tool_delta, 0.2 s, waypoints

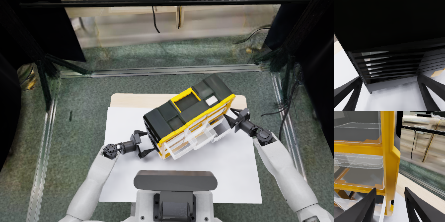R 295 1131 488, -63 26 73, 75 0 66, 45. L -104 1225 369, 89 32 34, 35 1 -94, 89. Camera 1280, -1 91 40, 100 1 0

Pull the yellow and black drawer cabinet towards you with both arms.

R502501509500500500501 L501504505501499500500
